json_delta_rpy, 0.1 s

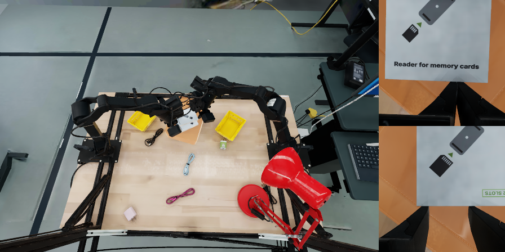R 205 -19 88, -13 33 -94, 93 37 0, 32. L 150 103 83, 13 -32 -94, -92 -38 0, 0. Camera -262 14 928, 42 1 -91, 2 -100 0

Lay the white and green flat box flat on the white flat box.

{"right": {"position": {"x": 3.0, "y": 0.5, "z": -5.5}, "rotation": {"roll": -0.3, "pitch": 0.1, "yaw": 2.5}}, "left": {"position": {"x": -1.1, "y": -2.1, "z": -5.8}, "rotation": {"roll": 0.0, "pitch": 0.1, "yaw": 2.3}}}
